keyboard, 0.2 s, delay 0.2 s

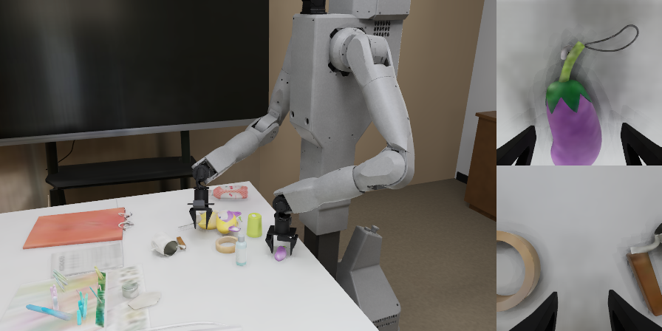R -188 841 1601, 0 91 -41, -100 0 0, 41. L 129 908 1521, 1 100 1, 97 -1 -24, 70. Base. Camera 929, 0 34 94, 100 0 0

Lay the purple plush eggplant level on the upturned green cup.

R> d2 f7 w1 l1 L> x14
